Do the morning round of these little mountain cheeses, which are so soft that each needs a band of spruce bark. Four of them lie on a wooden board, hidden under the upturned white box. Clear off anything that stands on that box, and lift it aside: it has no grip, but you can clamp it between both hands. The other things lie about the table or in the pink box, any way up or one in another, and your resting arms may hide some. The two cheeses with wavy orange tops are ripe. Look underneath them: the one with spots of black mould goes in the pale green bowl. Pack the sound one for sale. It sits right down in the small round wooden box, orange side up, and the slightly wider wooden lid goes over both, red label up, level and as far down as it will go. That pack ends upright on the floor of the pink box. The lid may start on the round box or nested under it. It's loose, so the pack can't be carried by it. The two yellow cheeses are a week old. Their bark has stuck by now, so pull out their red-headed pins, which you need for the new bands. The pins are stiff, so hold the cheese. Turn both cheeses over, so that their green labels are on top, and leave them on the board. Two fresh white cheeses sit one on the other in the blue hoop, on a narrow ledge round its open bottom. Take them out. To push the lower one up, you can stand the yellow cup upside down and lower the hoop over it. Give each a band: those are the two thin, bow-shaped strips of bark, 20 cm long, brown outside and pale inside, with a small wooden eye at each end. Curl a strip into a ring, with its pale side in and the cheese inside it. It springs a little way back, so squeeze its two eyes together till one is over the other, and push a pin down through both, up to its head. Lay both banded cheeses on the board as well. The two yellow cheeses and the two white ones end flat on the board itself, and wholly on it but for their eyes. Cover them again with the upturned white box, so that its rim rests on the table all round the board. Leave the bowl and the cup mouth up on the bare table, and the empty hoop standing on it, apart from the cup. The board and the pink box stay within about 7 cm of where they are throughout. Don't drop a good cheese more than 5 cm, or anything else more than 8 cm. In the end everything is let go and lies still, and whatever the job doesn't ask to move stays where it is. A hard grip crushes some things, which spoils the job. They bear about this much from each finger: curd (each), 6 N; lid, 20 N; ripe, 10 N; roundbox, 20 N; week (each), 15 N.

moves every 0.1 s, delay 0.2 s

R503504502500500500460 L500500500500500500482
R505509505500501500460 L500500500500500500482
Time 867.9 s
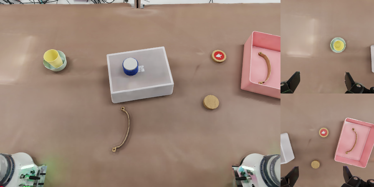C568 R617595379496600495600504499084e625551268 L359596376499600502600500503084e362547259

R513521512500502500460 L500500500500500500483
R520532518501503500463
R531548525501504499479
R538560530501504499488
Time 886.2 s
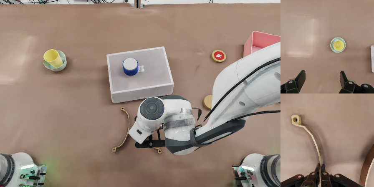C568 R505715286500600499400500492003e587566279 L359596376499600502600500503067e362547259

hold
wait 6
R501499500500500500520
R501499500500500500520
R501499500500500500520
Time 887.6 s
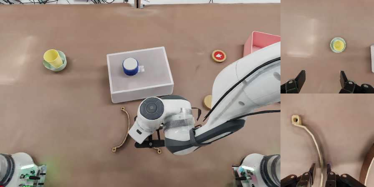C568 R505715286500600499400500492022e588566279 L359596376499600502600500503067e362547259

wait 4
R501493500
R501488500
R507475503
R514464506499501500500
R538463517497504499540
R562467526496506498540
R583476534496507498540
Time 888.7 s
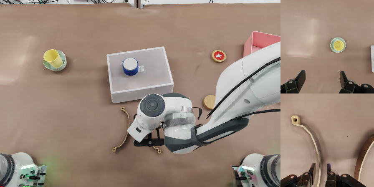C568 R504710287498600498400498493022e591564278 L359596376499600502600500503067e362547259

R594484537496507498540
R596488537496507498537
R592490536497507499524
R589490536497507500511
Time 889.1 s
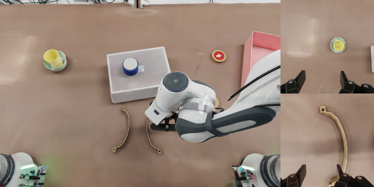C568 R524704298498600492400498501066e603556272 L359596376499600502600500503067e362547259

R586490535498507500500
R585490535498507499500
R585489535497507499500
R582490534496508499500
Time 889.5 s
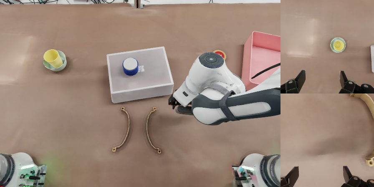C568 R553703311497599487401498511084e611551264 L359596376499600502600500503067e362547259

R578492533495508500500
R567497529495508501500
R558501524495506502500
R539510515495504502500
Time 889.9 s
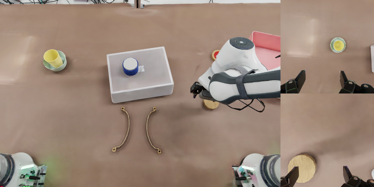C568 R575701321497599484402500519084e615550261 L359596376499600502600500503067e362547259

R523519509496502501500
R508522503496500501500
R498522501497499502500
R495516502498500502500
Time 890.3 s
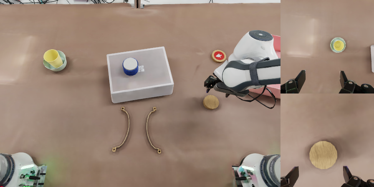C568 R589703326497598482403501524084e618550264 L359596376499600502600500503067e362547259

R495510504
R496505505
R497503506
R497502506
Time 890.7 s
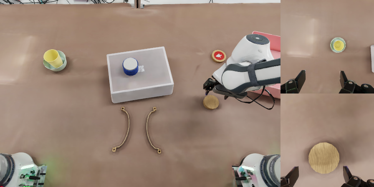C568 R589707325496598480403501524084e620551269 L359596376499600502600500503067e362547259

R497503505
R498503505
R498503504
R498503504
R498503504
R498503504
R498503504
R497503504
R497503503
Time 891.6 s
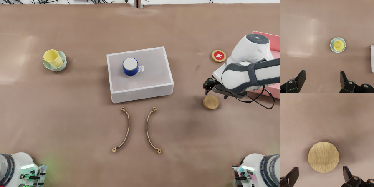C568 R589707326496598480403501524084e620552269 L359596376499600502600500503067e362547259

R497502501
R497501500
R498500500
hold
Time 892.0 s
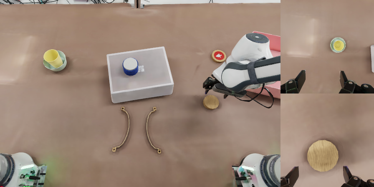C568 R589708327495598480403500524084e620552270 L359596376499600502600500503067e362547259

hold
hold
hold
hold
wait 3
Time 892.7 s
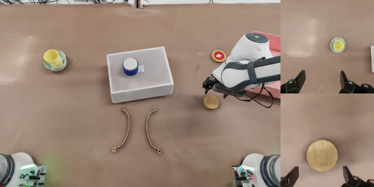C568 R588708327495598480403500524084e620552271 L359596376499600502600500503067e362547259

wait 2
R500504498500499500500
R499508496500498500500
R499514495
R499519494500498500500
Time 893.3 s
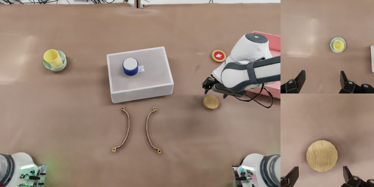C568 R588708327496598480403500523084e620552272 L359596376499600502600500503067e362547259

R499522494
R499522493
R499518494
R499513492
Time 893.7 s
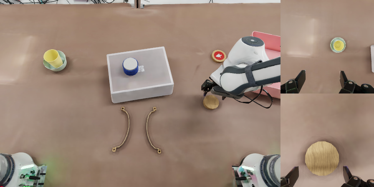C568 R588712326496598479402501521084e621554275 L359596376499600502600500503067e362547259

R498508491
R498504490
R499503489
R500503487e503498497
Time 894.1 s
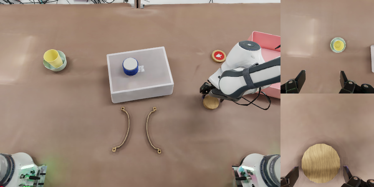C568 R587717324496598478402500521084e622556279 L359596376499600502600500503067e362547259

R501503486e504498496
R501502488
R501501491
R502500493
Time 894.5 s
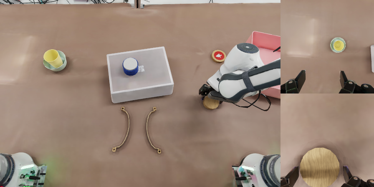C568 R586717322497598479402501521084e622556280 L359596376499600502600500503067e362547259

R502500495
R502500495
R502500495
R502500495
R502500495
R503500495
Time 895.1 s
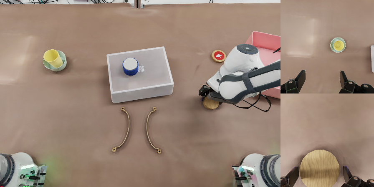C568 R586717322496598479402501521084e622556279 L359596376499600502600500503067e362547259

R503499496
R502499498
R501498499
R501498500
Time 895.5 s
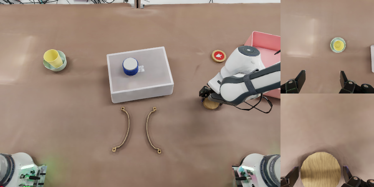C568 R587718321496598479402500521084e623556279 L359596376499600502600500503067e362547259

R501498500
R501498500
R501498500
R501498500
R501498500
R501498500
R502498500
R502498500500500500488 L505502502500499498500
R502498500500500500488 L510504504499498497500
R502498500500500500488 L525510511499496492500
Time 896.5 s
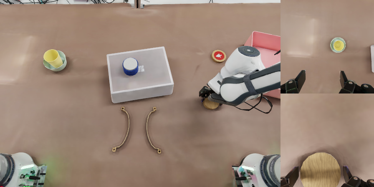C568 R586718320495598479402500521084e623556279 L359596376499600502600500503067e362547259

R501498500 L538516517498493487500
R501493500 L556523526497490482500
R501488500 L568529532496488479500
R495476505497501502500 L577532535496487476500
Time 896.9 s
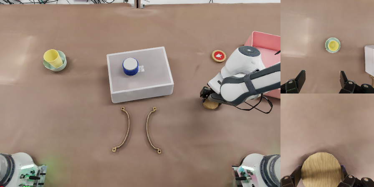C568 R587718321495598479402500522073e623556279 L365599378507600501600493506067e362548261

R490466509494503504500 L581533535495486475500
R480459519488506508500 L582534529495485474500
R470456529483509512500 L582535522495485474500
R457456539477513518500 L583536512495485474500
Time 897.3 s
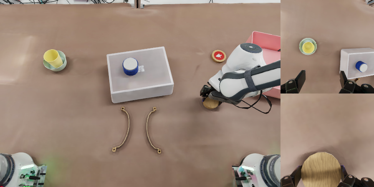C568 R585714321493597476403499525073e623554277 L387608387531595499593469518067e362550268

R447458545472516522500e536528552 L583537504494484474500
R436461551470517526500e545543570 L582537496494484474500
R428466556468519528500 L581538491494484474500
R423468559467521529500 L580538490494484474500
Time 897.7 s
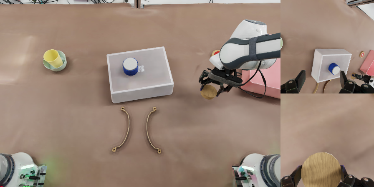C568 R576698331477588459408494539073e627557280 L416620392559580501576444534067e364551273

R422468560466521529500 L578539490495484474500
R423466560466520529500 L577540493495485475500
R425464561466519528500 L577541496496485476500
R426463561467519527500 L577541501496486477500
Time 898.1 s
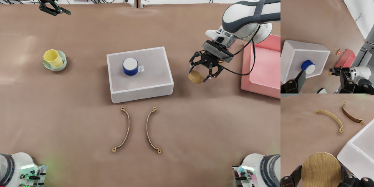C568 R560689344452569446419488557073e636568296 L439629390577563507554430547067e367552274

R426463561467518526500 L577541505496486477500
R427463560468518526500 L575539510495486476500
R429463560468517526500 L573538514495486475500
R431464560468517526500 L566533517496488479500
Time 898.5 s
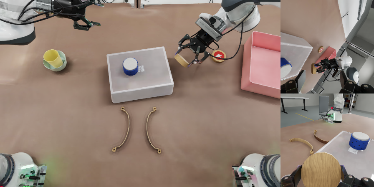C568 R541677360428538442435490575073e641587311 L463640389590542516526422556067e372556281

R434465561468517526500 L560527521497489482500
R438468559469517525500 L550519523499492488500
R442471557470516524500 L542512523500493491500
R449477552473515521500 L531506520500495495500
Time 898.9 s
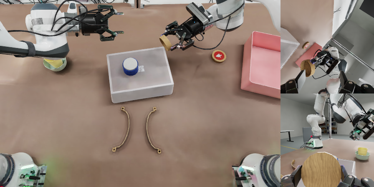C568 R522665376413505451451501587073e638604319 L483650390594522525502422562067e377563292

R453482549476514518500 L522503517500496498500
R463489540481511515500 L513501513501497500500
R470494533485509512500 L507500510
R477498528488508510500 L504500507
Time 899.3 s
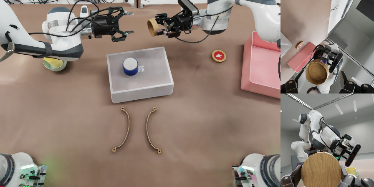C568 R508655389409478465461514591073e633618323 L492653393595517527496422563067e381569298

R480500525489507508500 L503500506
R486504519491506506500 L503501505
R489508514493504505500 L503501505
R492511511495503504500 L503501505
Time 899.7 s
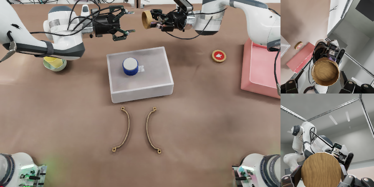C568 R502651395409468472465520592073e629623324 L492652394595517528496422562067e382570298

R493512509495503503500 L503501505
R493512508496503503500 L503501505
R493512507496503503500 L503501504
R493512507496503503500 L503502502
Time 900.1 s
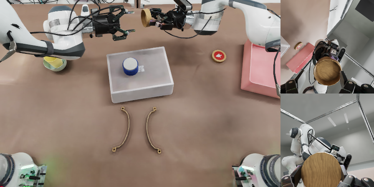C568 R502650396409467473466521592073e628624324 L492652395594517529495422562067e382570298

R493512507496503503500 L502502501
R493512507496503503500
R493512507496503503500
R494511506497502503500
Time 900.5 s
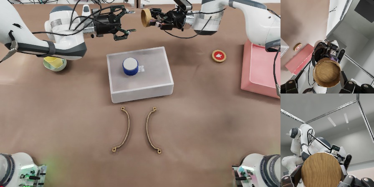C568 R502650396409467474466521592073e628624324 L493653395594517529495422562067e382570299

R495509504498502502500
R497505503
R499501502
R500499501
